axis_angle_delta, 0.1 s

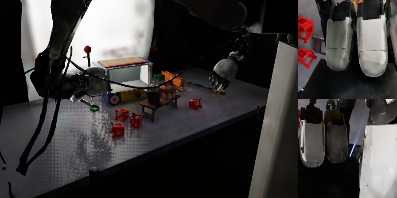R 345 -313 16, -9 -16 -98, 14 -98 15, 14, tips 41 90 66, 42 49 71, 27 74 5, 41 73 -7, 56 69 -19. L 490 269 91, 42 -8 -90, -6 -100 6, 42, tips 34 -106 75, 36 -39 78, 19 -74 13, 33 -75 -3, 47 -74 -14. Camera -288 583 412, 73 -56 -38, -61 -79 0

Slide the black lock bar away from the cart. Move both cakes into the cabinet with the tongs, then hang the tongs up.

right position: -0.3 -2.1 0.2; rotation: 0.15 0.00 0.99 6.5; gripper: 0.0; thumb: 0.0 0.0 0.0
left position: -3.0 -1.4 1.7; rotation: -0.53 -0.68 -0.51 2.9; gripper: 3.8; index: 0.0 0.1 0.0
